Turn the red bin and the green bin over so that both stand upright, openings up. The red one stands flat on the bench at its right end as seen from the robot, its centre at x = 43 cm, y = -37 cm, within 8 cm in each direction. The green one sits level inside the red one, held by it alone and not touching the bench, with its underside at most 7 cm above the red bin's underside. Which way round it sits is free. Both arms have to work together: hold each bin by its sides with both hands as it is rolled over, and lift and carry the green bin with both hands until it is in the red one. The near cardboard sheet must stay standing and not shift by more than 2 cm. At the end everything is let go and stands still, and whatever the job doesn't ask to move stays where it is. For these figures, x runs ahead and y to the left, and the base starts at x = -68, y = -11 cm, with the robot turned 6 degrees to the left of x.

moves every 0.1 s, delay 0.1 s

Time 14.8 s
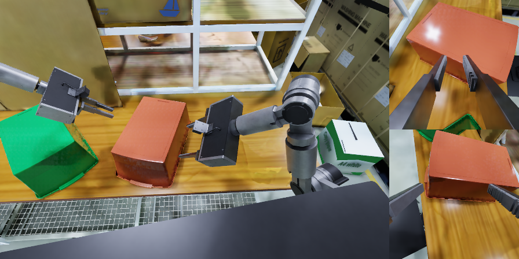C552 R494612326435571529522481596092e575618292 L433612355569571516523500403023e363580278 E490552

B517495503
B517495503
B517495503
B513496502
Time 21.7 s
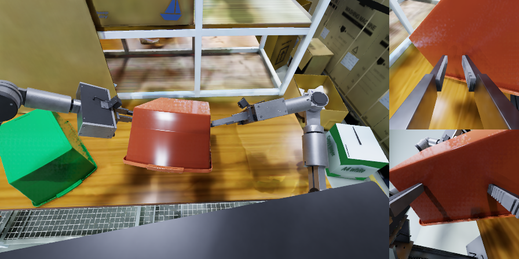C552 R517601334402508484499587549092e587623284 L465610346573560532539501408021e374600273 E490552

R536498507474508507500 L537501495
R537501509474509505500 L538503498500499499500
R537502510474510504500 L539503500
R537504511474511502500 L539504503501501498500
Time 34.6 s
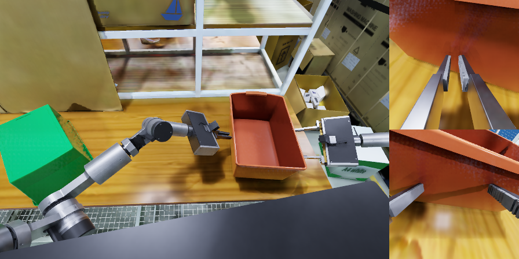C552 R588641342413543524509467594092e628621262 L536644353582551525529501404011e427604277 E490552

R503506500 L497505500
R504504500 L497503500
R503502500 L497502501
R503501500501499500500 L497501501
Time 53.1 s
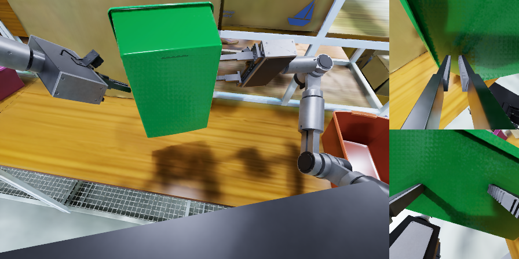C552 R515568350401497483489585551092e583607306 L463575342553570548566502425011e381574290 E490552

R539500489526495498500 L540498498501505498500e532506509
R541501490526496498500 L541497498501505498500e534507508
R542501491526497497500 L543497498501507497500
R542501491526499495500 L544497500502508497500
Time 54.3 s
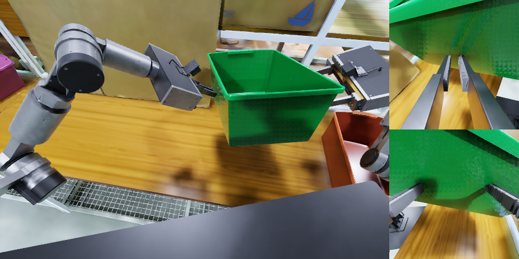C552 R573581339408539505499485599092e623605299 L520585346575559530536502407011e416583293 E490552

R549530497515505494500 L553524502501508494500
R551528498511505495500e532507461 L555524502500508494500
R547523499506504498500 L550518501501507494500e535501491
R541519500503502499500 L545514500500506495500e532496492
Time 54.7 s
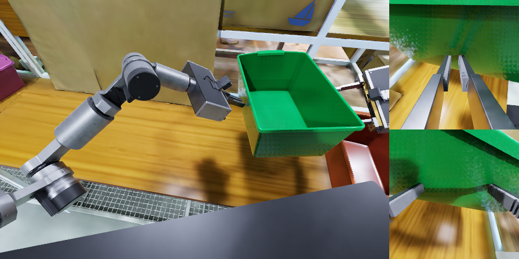C552 R594593338412543518504468595092e635608286 L542596348582552522524502403011e428584290 E490552

R534512501 L538509499500505495500
R528507501 L532504499500504496500
R515503500 L518501499500502498500
R503500500 L506496498
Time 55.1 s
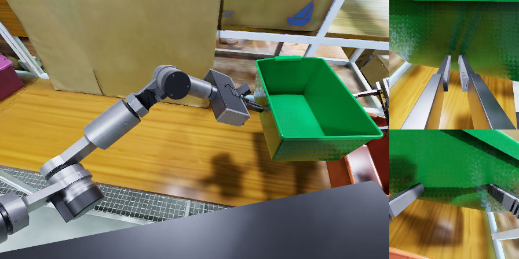C552 R606597338412543519504466594092e641606281 L554600348585549517519501402011e437582288 E490552

L502498498
L502497498
L502497499
L502498499
L502498498
L502498498
L502497499
L502497499
L502498498
L502498498
L502498498
L502497498 B500495496
L501497499 B500490491
L502498499 B500486488
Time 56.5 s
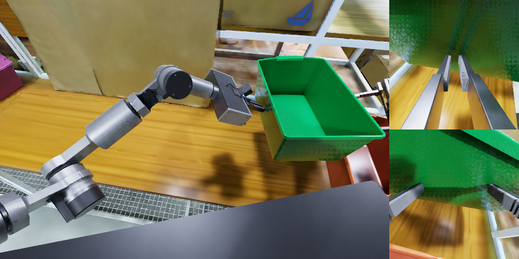C552 R606597338412543520504466594092e642606280 L554600348585549517519502402011e439582288 E490552

L502498498 B500483487
L502497498 B500482486
L502497498 B500482486
L502498498 B500482485
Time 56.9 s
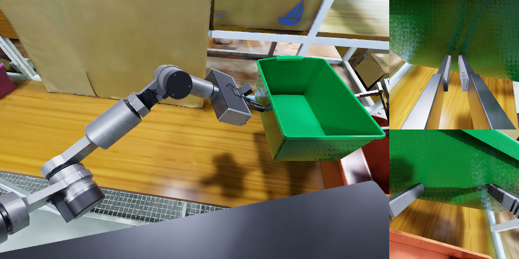C552 R606597338412543520504466594092e642606280 L554600348585549517519502402011e438582288 E490552

L502498499 B500482485
L502498499 B500482485
L502497498 B500482485
L502497498 B500482486
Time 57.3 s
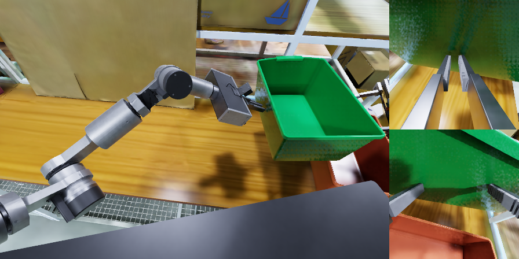C552 R606597338412543520504466594092e642606280 L554600348585549517519502402011e438582288 E490552

L502498498 B500482486
L502498499 B500482486
L502497499 B501482486
L502497498 B501482485
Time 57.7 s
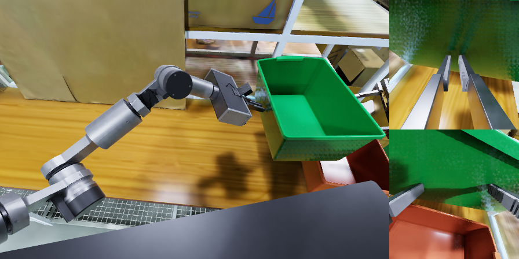C552 R606597338412543520504466594092e642606280 L554600348585549517519502402011e438582288 E490552

L502498498 B500482485
L502498498 B500482485
L502497498 B500482485
L502497499 B500482485
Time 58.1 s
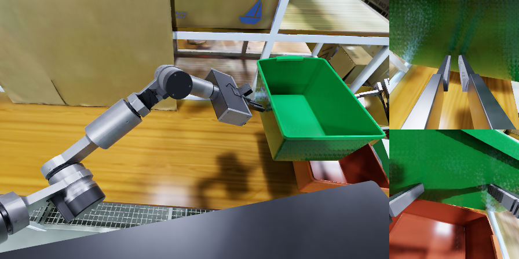C552 R606597338412543520504466594092e642606280 L554600348585549517519502402011e438582288 E490552

L502498499 B500483486
L502498498 B500483486
L502497498 B500483486
L502497498 B500482485
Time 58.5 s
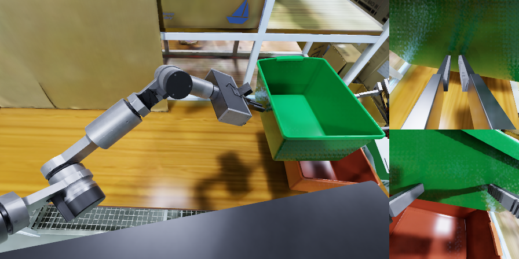C552 R606597338412543520504466594092e642606280 L554600348585549517519502402011e438582288 E490552

L502498498 B500482485
L502498499 B501482485
L502497499 B501482485
L502497498 B501482486
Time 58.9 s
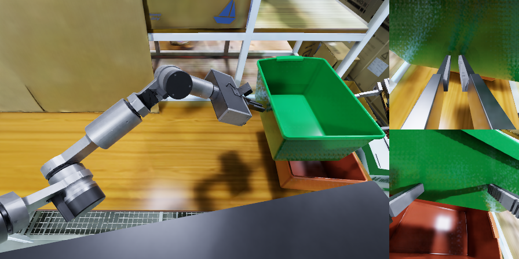C552 R606597338412543520504466594092e642606280 L554600348585549517519502402011e438582288 E490552

L502498498 B500482486
L502498498 B500482486
L502497499 B500482485
L502497499 B500482485
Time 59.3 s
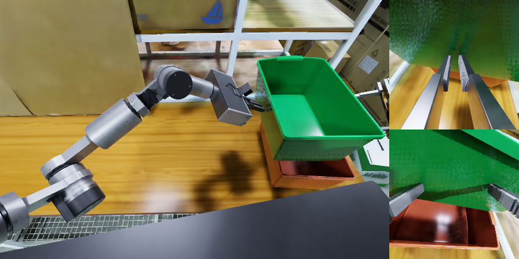C552 R606597338412543520504466594092e642606280 L554600348585549517519502402011e438582288 E490552

L502498498 B500482485
L502498498 B500482486
L502497498 B500482486
L502497498 B501487490
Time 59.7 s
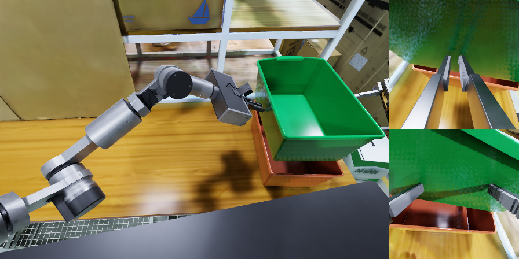C552 R606597338412543520504466594092e641606280 L554600348585549517519502402011e437582288 E490552

L502498499 B501492494
L502498499
L502497498
L502497498
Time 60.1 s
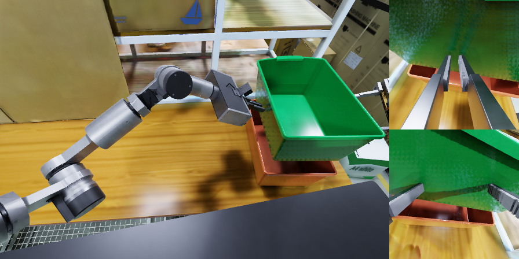C552 R606597338412543520504466594092e642606280 L554600348585549517519502402011e438582288 E490552

L502498498
R499503500500501500500 L502502498
R499507500 L501505498
R499512500 L502509498
R500514499501501500500 L502512498
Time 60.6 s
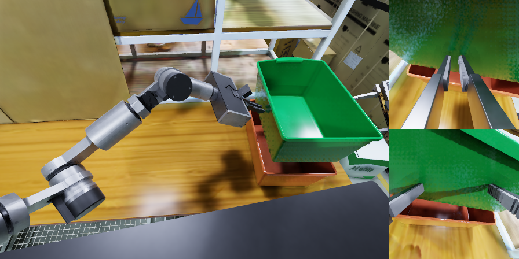C552 R606600338412544520505466594092e641608278 L554603348585549517519502402011e438583287 E490552

R500518499 L502517498e496504500
R500523500 L503521498e497504499
R499524500 L502523499
R499524500 L502523498499501499500
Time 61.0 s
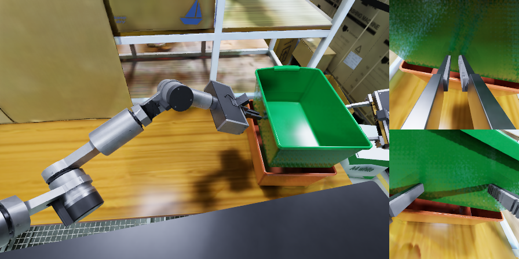C552 R606610337413544521505465594092e640611273 L554612348586549517519502402011e437586286 E490552

R500522500 L501521498
R500520500 L501518498
R500515500 L501513498
R501510501 L500509499
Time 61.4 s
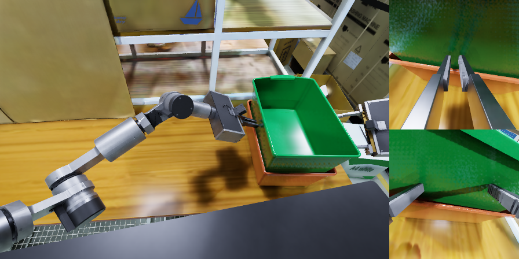C552 R606618337413544521505465594092e639613270 L554620348586548516518501402011e437589285 E490552

R502505501 L500504499
R502502500 L499501499
R502501500 L498500500
R502501501501499500500 L498500500
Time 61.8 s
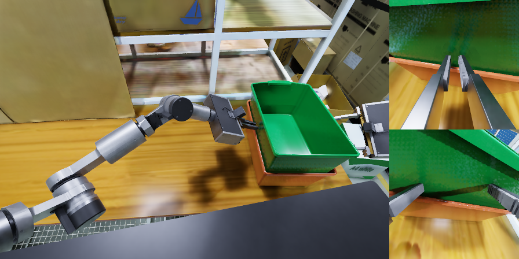C552 R606620338412543521506466594092e639613269 L554621347586548516518501402011e437590284 E490552

R502500501 L498501500
R502500500 L498500500
R502500500 L498500500
R502500500 L498500500
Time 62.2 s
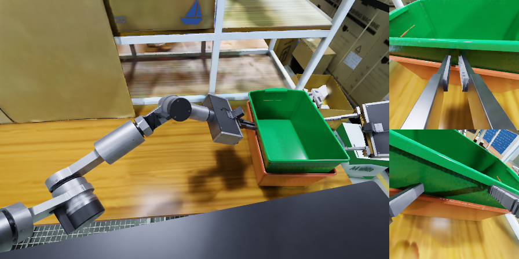C552 R607620338412543521505464593092e639613269 L553622347586548516517501402011e436590284 E490552

R502500500
L499500500
hold
hold
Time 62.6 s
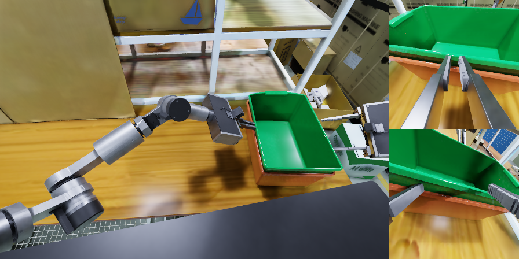C552 R608620338412543521505464593092e640612270 L553621347587547516517501401011e436591284 E490552

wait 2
R504498500 L496498500
R508496500 L492496500
R511490500 L489491500
R512485500 L487485500
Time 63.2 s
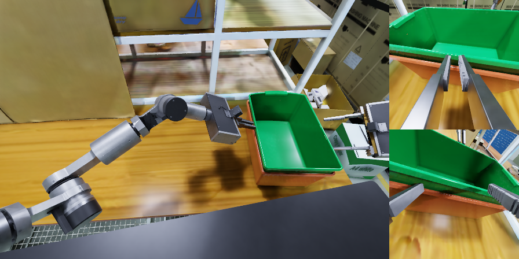C552 R610618338412543521505465593092e641610271 L550619347587547515517500402011e433591285 E490552

R513477501 L484478501
R513471500 L482473501
R512468500 L484470501
R510468500 L486469501
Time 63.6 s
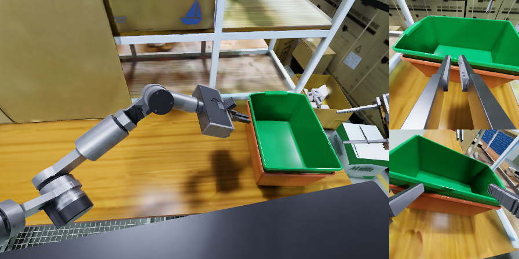C552 R616607338412543521505465593092e645605275 L544608346587547515517500401011e427590287 E490552

R507473501 L489474501
R506478501 L491479501e498495503
R503488500 L495489500e501499500
R501497500 L499498501
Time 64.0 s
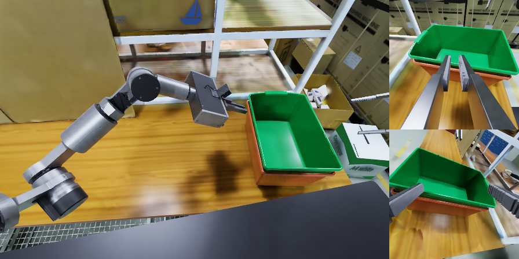C552 R619597338412543521505464593092e648601278 L540599347587547516517500402011e425588289 E490552

hold
hold
hold
hold
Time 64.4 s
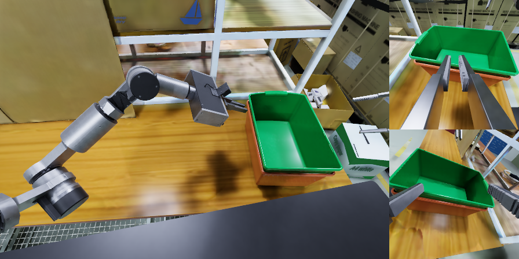C552 R619597338412543521505464593092e648600278 L540599347587547515517500402011e425588289 E490552

hold
hold
hold
hold
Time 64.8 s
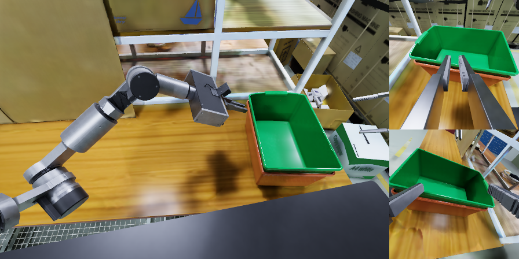C552 R619597338412543521505464593092e648600278 L540599347587547515517500402011e425588289 E490552

hold
hold
hold
hold
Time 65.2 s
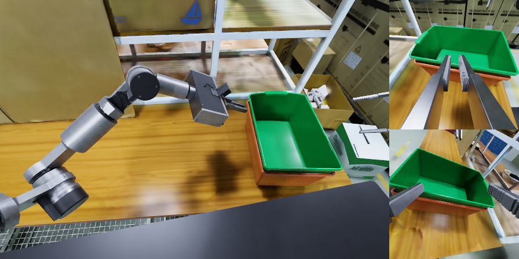C552 R619597338412543521505464593092e648600278 L540599347587547515517500402011e425588289 E490552

hold
hold
hold
hold
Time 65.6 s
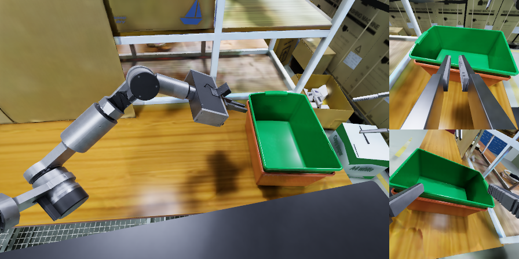C552 R619597338412543521505464593092e648600278 L540599347587547515517500402011e425588289 E490552

done
